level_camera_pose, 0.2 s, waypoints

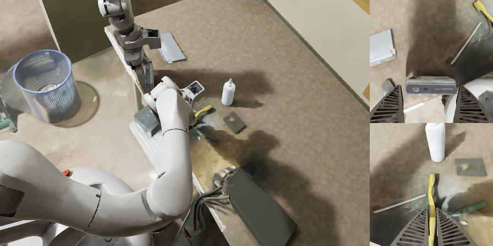R 30 1097 726, 22 90 37, 65 15 -75, 14. L -129 1081 900, 18 98 2, 6 1 -100, 118. Camera 1127, 1 84 54, 100 -1 0
R508774431522590537565515425014 L468770475518598502506501400118

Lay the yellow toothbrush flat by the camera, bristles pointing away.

R509776431523590537565514425007 L471768474511599501506501400120
